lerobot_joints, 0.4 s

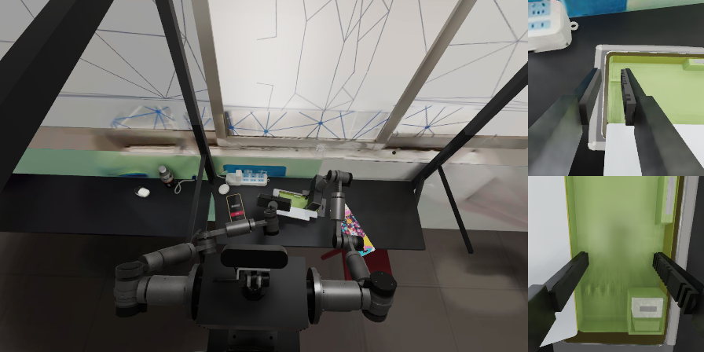R joints 148 -90 -85 -49 8 105 -80, 513 -250 39, 4 21 -98, 98 -19 0, 57. L joints -123 -123 165 -45 16 69 -74, 537 -92 71, 66 -13 -74, -18 -98 1, 17. Camera -134 -8 1361, 52 -1 -85, 2 -100 3
{"right_j1.pos": 147.5, "right_j2.pos": -90.0, "right_j3.pos": -85.0, "right_j4.pos": -48.8, "right_j5.pos": 7.9, "right_j6.pos": 104.5, "right_j7.pos": -79.6, "right_grip.pos": 62, "left_j1.pos": -123.4, "left_j2.pos": -123.3, "left_j3.pos": 164.9, "left_j4.pos": -44.5, "left_j5.pos": 15.7, "left_j6.pos": 68.5, "left_j7.pos": -73.6, "left_grip.pos": 19}

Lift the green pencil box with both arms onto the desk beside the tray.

{"right_j1.pos": 147.5, "right_j2.pos": -90.0, "right_j3.pos": -85.0, "right_j4.pos": -48.8, "right_j5.pos": 7.9, "right_j6.pos": 104.5, "right_j7.pos": -79.6, "right_grip.pos": 80, "left_j1.pos": -123.3, "left_j2.pos": -125.0, "left_j3.pos": 165.1, "left_j4.pos": -40.6, "left_j5.pos": 16.3, "left_j6.pos": 66.1, "left_j7.pos": -74.6, "left_grip.pos": 20}
